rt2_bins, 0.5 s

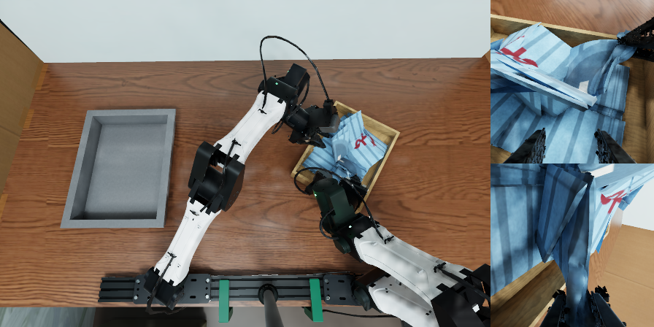R 278 -245 81, 71 -51 -49, 47 -17 87, 12. L 385 -164 115, -31 -77 -56, -93 36 2, 28. Camera 64 35 799, 35 3 -94, 1 -100 -3

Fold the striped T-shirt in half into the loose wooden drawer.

0 128 128 128 128 128 128 255 124 120 120 127 128 129 176
